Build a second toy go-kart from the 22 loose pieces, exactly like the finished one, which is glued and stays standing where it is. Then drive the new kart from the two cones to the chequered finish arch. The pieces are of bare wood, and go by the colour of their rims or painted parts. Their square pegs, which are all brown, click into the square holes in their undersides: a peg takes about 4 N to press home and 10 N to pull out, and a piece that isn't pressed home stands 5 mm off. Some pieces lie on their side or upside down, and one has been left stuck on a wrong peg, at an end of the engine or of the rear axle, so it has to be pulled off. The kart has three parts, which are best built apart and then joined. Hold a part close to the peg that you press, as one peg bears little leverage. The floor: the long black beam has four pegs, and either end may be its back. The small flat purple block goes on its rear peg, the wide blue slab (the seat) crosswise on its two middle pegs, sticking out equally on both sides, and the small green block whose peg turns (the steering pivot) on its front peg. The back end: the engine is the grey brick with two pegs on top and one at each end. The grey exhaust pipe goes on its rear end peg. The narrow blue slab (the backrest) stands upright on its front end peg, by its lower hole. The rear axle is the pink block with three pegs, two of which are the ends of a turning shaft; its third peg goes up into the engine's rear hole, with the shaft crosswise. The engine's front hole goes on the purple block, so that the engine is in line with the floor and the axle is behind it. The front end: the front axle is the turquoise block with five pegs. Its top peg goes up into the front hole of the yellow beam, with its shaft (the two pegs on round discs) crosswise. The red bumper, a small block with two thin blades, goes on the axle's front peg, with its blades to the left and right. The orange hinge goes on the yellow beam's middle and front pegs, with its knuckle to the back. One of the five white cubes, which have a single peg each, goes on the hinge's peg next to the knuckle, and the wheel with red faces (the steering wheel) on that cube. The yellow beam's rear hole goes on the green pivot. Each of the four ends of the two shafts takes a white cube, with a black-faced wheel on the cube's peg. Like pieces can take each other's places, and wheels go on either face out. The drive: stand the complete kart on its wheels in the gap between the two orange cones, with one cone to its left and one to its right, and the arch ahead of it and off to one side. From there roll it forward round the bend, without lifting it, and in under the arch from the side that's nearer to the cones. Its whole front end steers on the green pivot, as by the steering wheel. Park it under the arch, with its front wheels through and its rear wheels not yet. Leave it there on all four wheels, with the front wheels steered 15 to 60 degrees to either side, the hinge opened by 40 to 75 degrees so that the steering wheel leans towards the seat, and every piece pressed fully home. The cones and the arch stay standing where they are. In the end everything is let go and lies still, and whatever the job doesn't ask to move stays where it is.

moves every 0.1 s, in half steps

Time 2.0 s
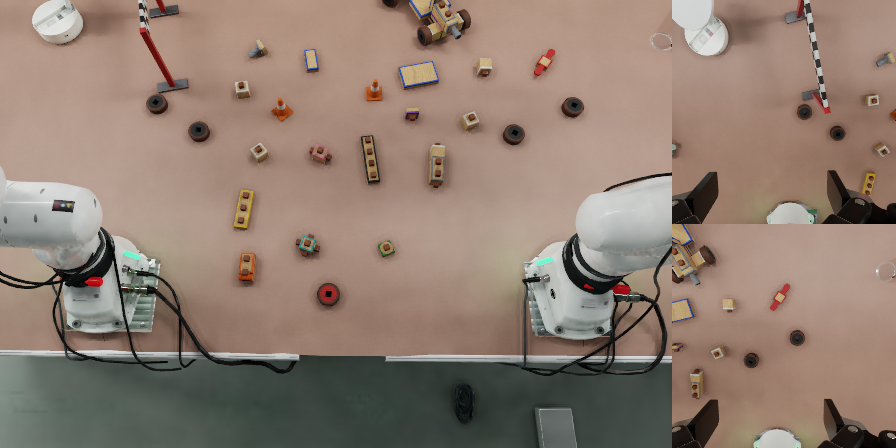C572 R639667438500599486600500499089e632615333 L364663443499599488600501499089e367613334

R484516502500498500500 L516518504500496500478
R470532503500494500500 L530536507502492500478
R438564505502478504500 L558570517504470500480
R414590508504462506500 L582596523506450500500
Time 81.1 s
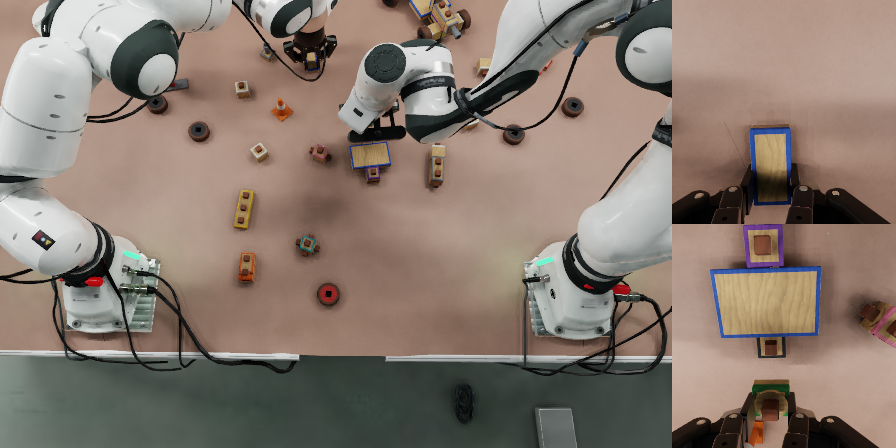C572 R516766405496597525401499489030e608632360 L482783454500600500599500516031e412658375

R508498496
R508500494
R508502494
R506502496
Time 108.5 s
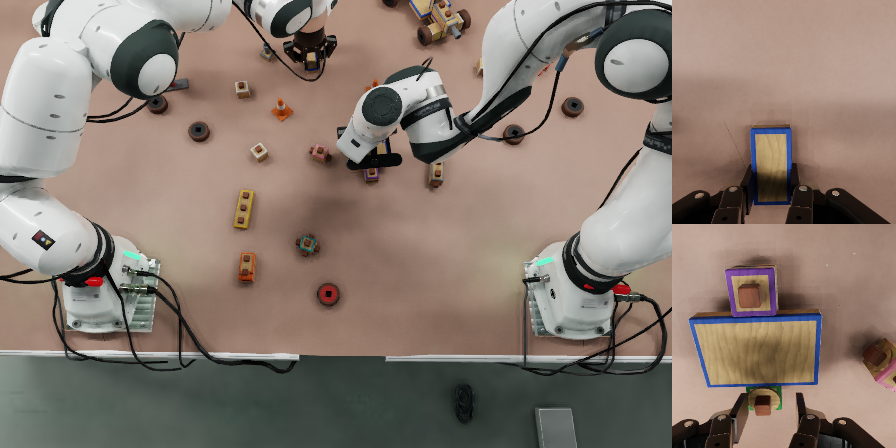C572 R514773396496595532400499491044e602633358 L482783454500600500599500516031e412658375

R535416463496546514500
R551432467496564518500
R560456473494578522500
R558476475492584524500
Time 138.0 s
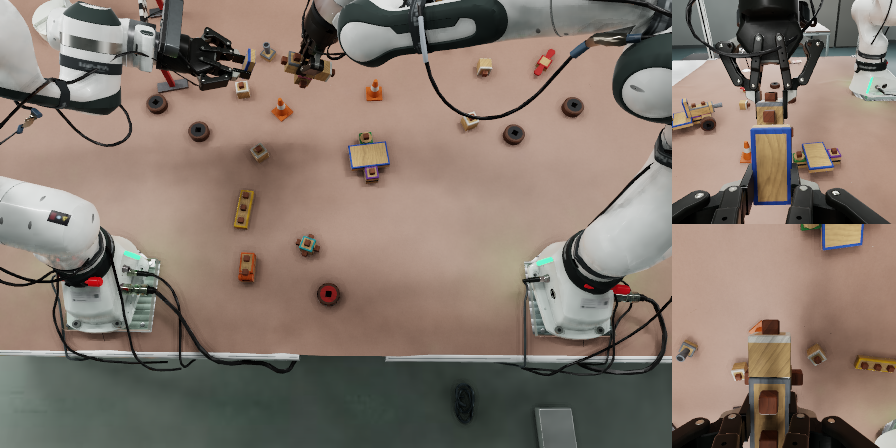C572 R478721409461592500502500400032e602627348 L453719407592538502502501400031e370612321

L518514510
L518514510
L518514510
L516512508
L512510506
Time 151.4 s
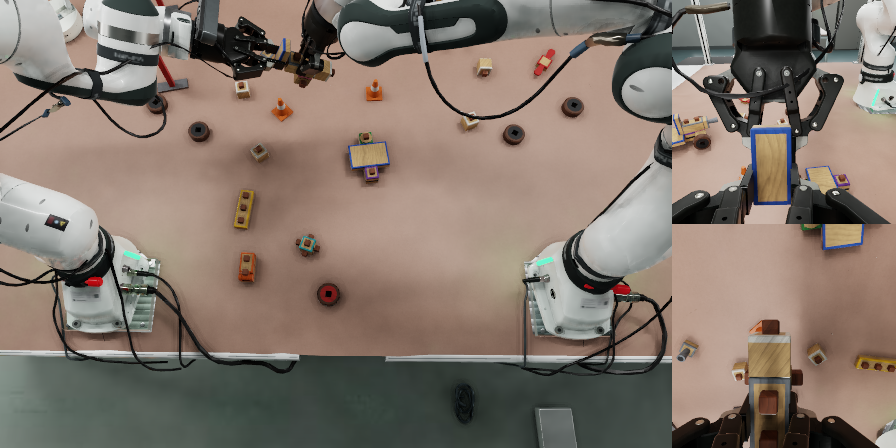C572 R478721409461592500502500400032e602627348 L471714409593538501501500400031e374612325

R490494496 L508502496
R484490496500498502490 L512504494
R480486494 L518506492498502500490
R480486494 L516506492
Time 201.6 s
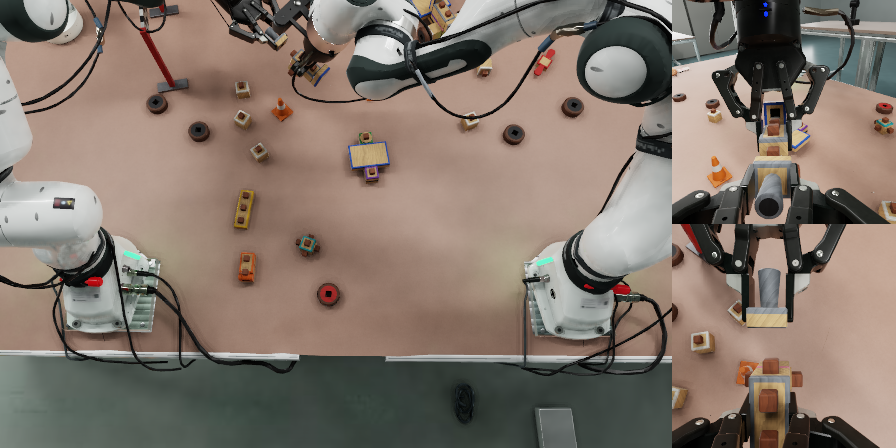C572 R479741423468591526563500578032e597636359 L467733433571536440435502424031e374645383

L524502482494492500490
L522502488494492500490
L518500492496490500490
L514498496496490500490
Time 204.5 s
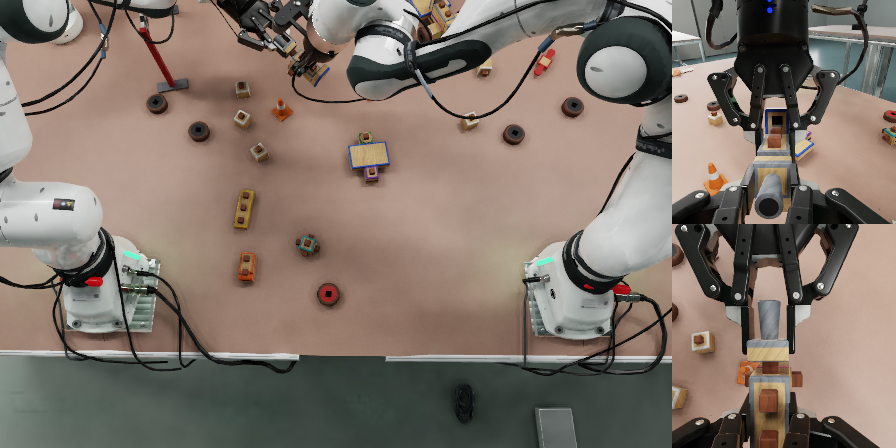C572 R479741423468591526563500578032e597636359 L472734430573535441437500422031e375644382

hold
L502500500
L502502500
L502502498
L504502498
L504502498
L504502496
L504502496
L504500496
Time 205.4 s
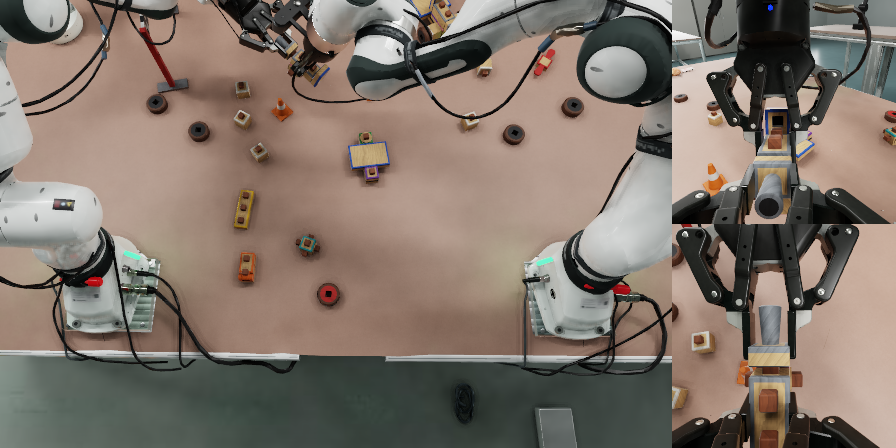C572 R479741423468591526563500578032e597636359 L473735429573535441437500422031e375644382

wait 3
R496494502 L504502494
R494490506 L508504490
R490486508502500502490 L512504486498502500490
R486482510 L516506480
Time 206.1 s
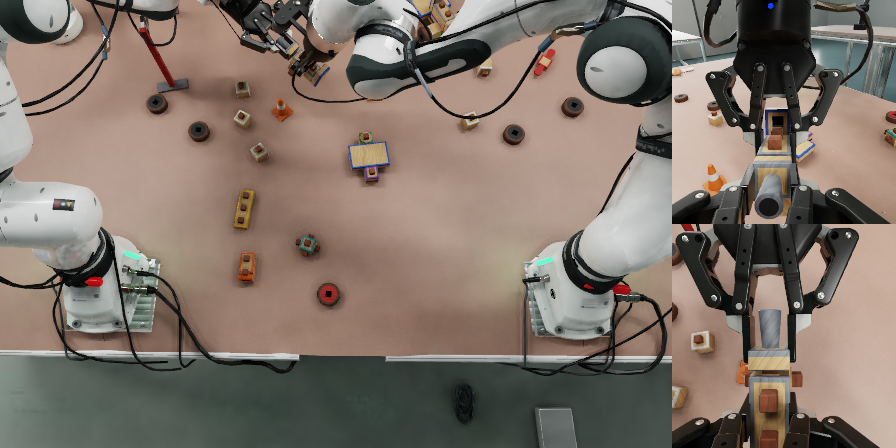C572 R479740423469591526563500578032e597636359 L473735429573535441437500422031e376644382

R486482510 L516506480
R484480514504500506490 L518508478
R482478516504500506490 L518510476
R478476518504500508490 L520510476498504500490
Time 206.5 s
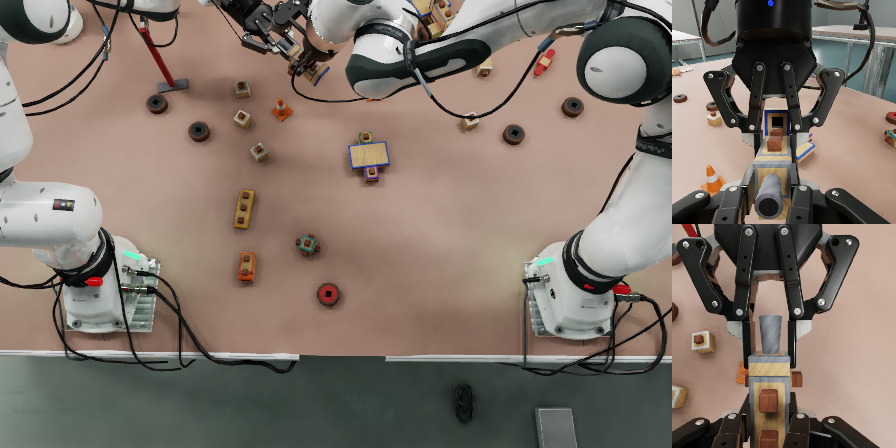C572 R479740423469592526563500578032e597636359 L474735429573535441438500422031e376643382

R478472518504500508490 L521512472
R478472518504500508490 L521512472
R476472518504500508490 L521510472
R476472518504500508490 L521510472
R476472520504500508490 L522510474
R476472520504500508490 L522510474
R476472520504500508490 L522510474
R476472520504500508490 L522510474
R476472520504500508490 L522510474
R482480514504500506490 L516508480
R488488510502500504490 L510506486498502500490
R488488508 L510506486
R494494506 L506504492
R496498502500500502490 L502502496
R500502500 L500500500500500500490
R500502498
R504506496500500500490 L496498504
R508512492498500498490 L492498508
R508512492 L492498508
R510514492 L490496510
R512516490 L490496512502498500490
R512516490 L490496512
R512516490 L490496512
R512516490 L490496512
R512516490 L490496512
R512516490 L490496512
R512516490 L490496512
R512516490 L490496510
R512516490 L490496510
R512516488 L490496510
R512516488 L490496510
R506508494 L494498504500500500490
R500502498500500500490 L500500498
L500500498500502500514
L500500498500502500514
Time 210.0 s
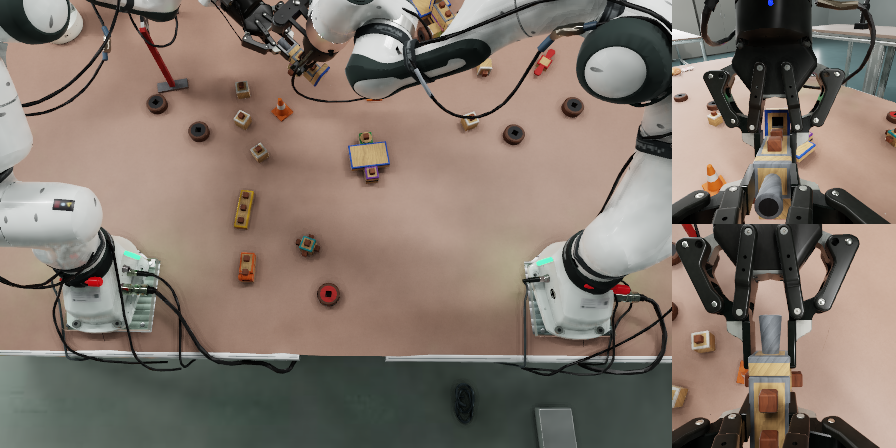C572 R479740423469592526563500578032e597636359 L474735429573535442438500422034e376643381

L500500498500502500514
L500502498500502500508
R498496502 L502504496
R496492504 L502506494
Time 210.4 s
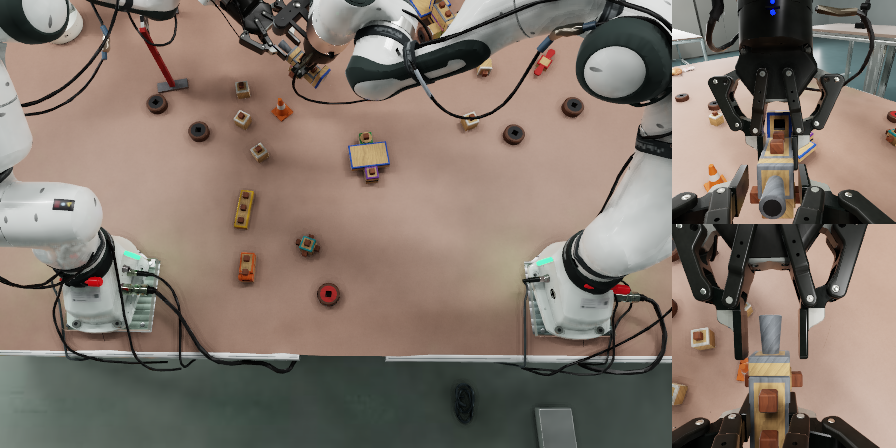C572 R480741423469592525563500578032e597636359 L474734429573535442438500422045e376643381

R496492504 L502506494
R496492504 L502506494
R496492504 L502506494
R496492504 L502506494
R498494502 L500504496
L500504498
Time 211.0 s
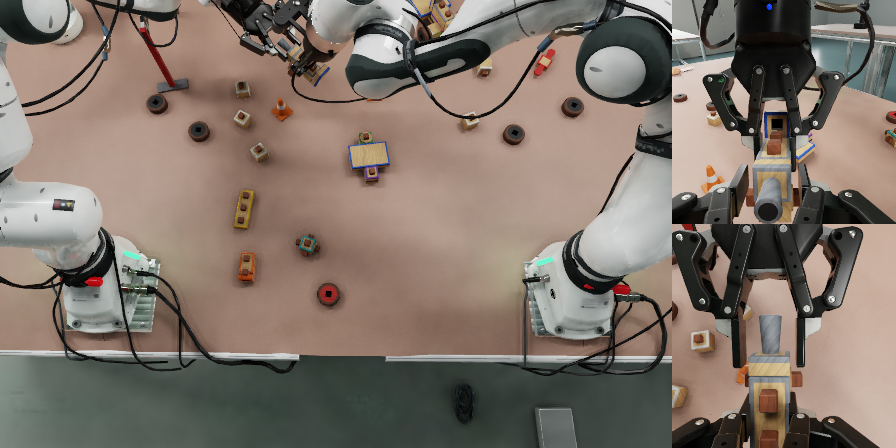C572 R479741423469592525563500578032e597636359 L474735428573535442437500422045e376643381

hold
L486498510
L472492521
L445478543498500500500
L423462563498498502500
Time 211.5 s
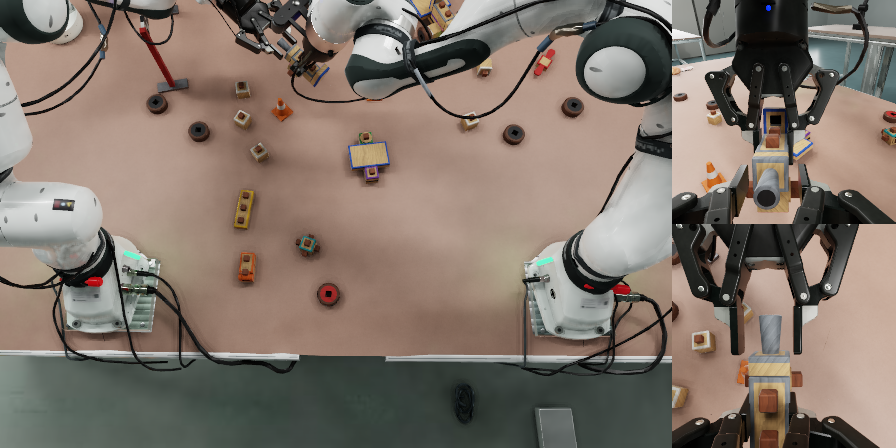C572 R479741423469592525563500578032e597636359 L470734430573535441438500422045e375643381

L407454554486490516500
L403452534477482530500
L408456494467474545500
L413456462461468553500
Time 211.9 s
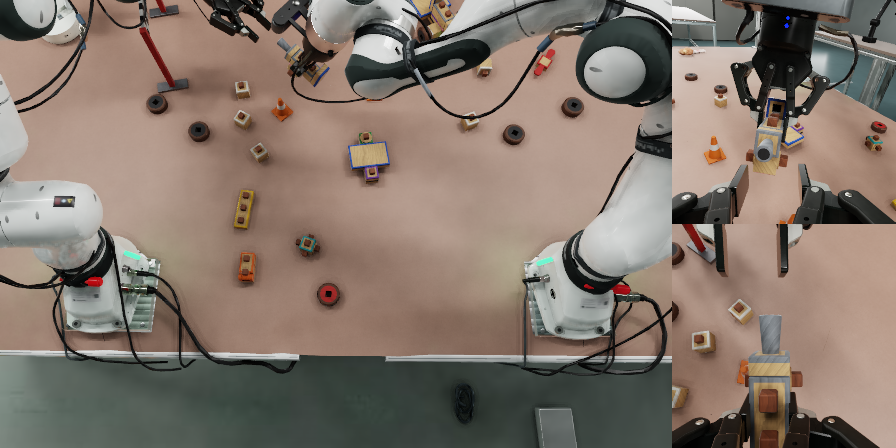C572 R479741423469592525563500578032e597636359 L456729437574537444447480418045e371640379

L417456433457464559540
L416458417457460561540
L414464412457456561540
L412470414459452563528
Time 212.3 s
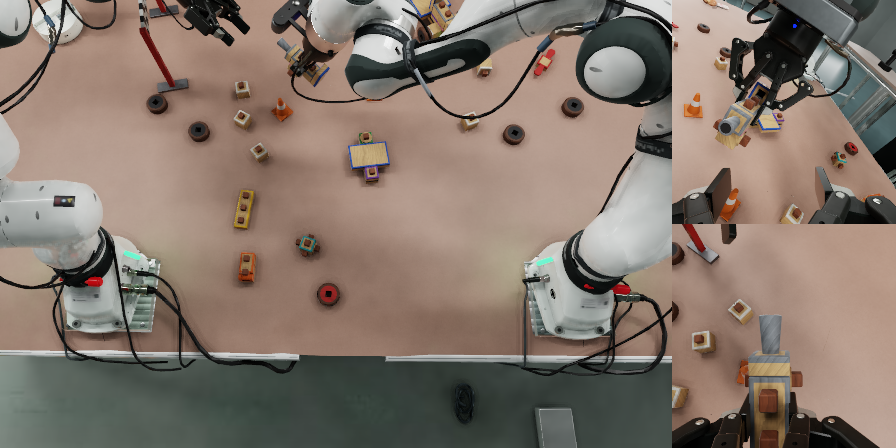C572 R479741423469592525563500578032e597636359 L445723427572544446473447420078e370628367

L410478416459450561516
L410482418459448559500
L409486420461446557500
L409488424461444557500
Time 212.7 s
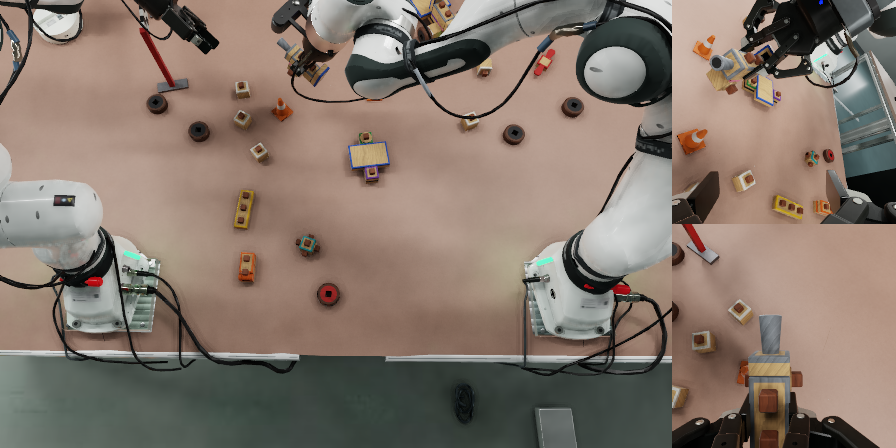C572 R479740423469592525563500578032e597636359 L433721417570553452510426433088e369619350

L407492428461442555500
L405494432463440555500
L403500436463438551500
L401504440463438551500
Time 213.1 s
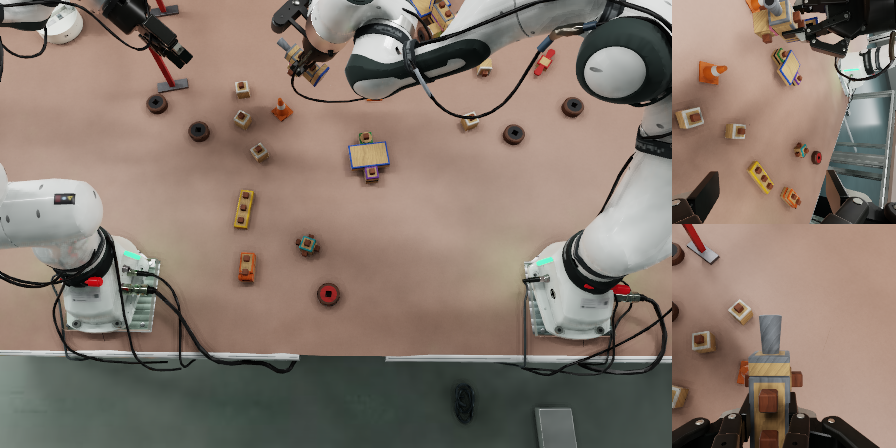C572 R479740423469592525563500578032e597636359 L420720407568561459546421460088e369614335

L399508446465436547500
L397512454465434547500
L397520462465434545500
L395524468465432543500
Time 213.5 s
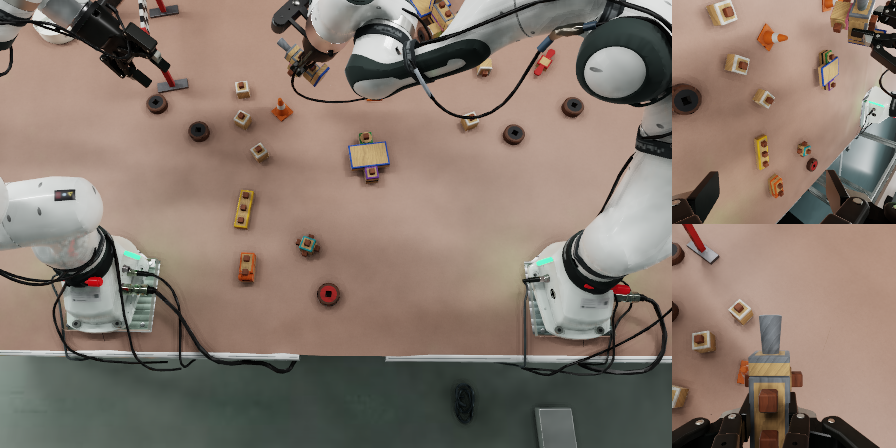C572 R479740423469592525563500578032e597636359 L405723401565568466571430496088e369612323

L398530478467430541500
L398536486467430539500
L402542498467428537500
L404546508467428537500
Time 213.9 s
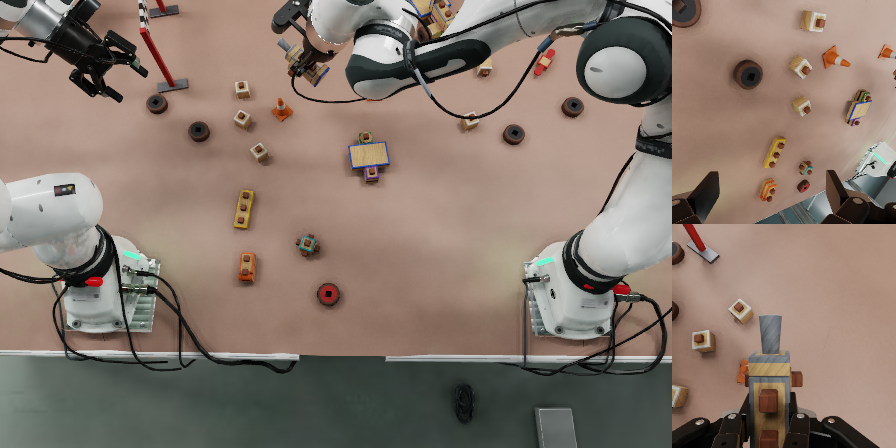C572 R479740423469592525563500578032e597636359 L391729399563574475577447535088e370612319

L412554522467426535500
L421558533469426533500
L431566545469426529500
L439574555466426527500
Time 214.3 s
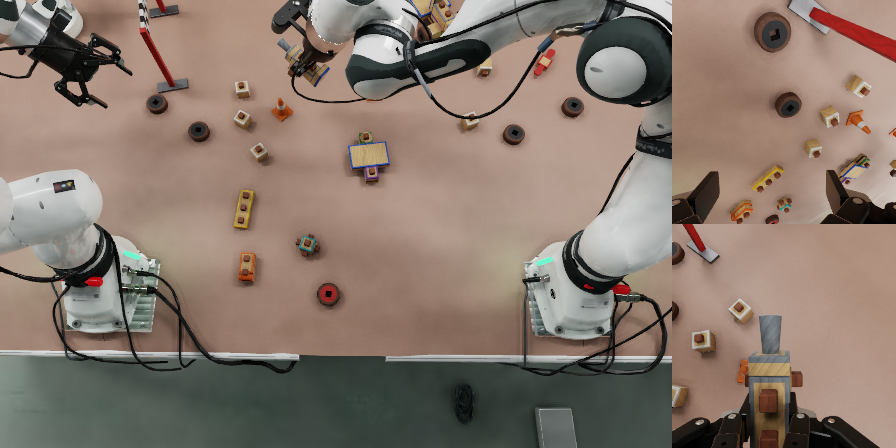C572 R479740423469592525563500578032e597636359 L380737404558580486563467571088e369612321

L447580565464426523500
L457582573466424521500
L467580581468424517500
L476574588470424513500
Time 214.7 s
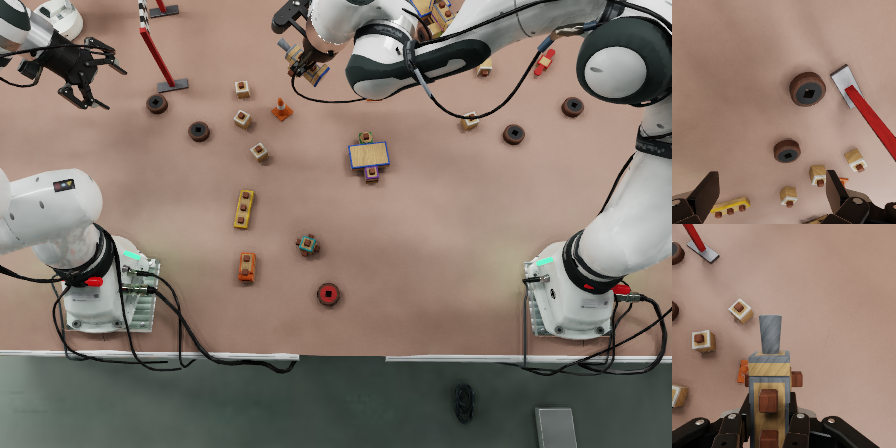C572 R479740423469592525563500578032e597636359 L373748412553585493533488594088e366613330

L484570586476432508500
L488568584480440506500
L501568570486456504500
L513568556490468502500
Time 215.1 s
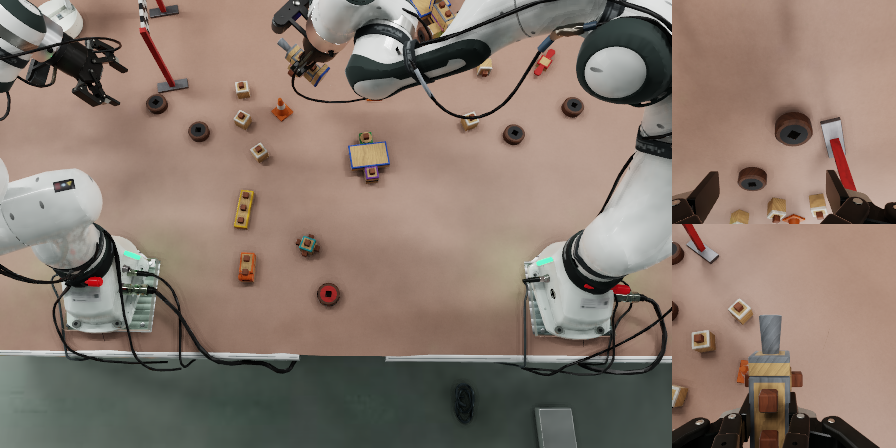C572 R479740423469592525563500578032e597636359 L371758420550586498506499600088e363615341

L521556542496482500500
L521544532498488500500
L514526526500492500500
L508512524502494500500
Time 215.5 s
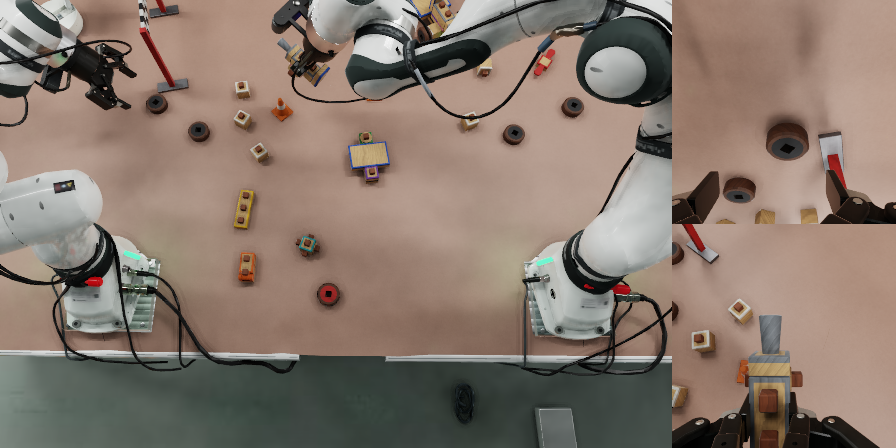C572 R479740423469592525563500578032e597636359 L374765422550586498502502600088e361618348

L504502524502494502500
L502500524504494502500
L502500522
L502500520
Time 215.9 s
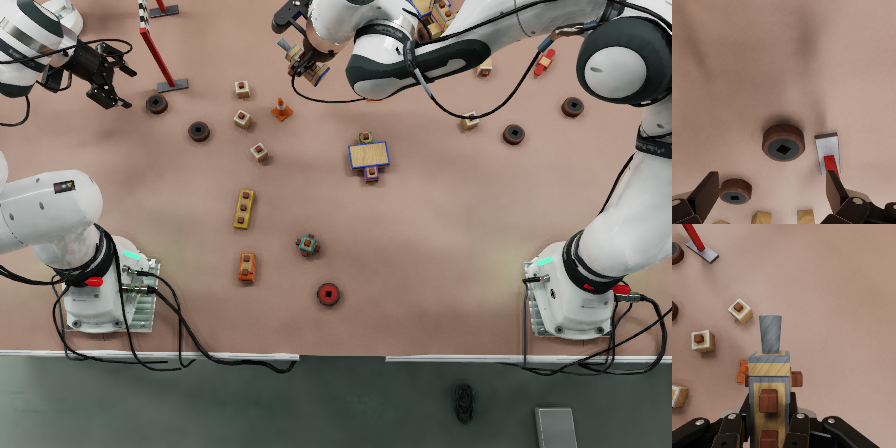C572 R479740423469592525563500578032e597636359 L374765423550587499500501600088e361618348

L504500516
L502502510
L500502506
L500504502
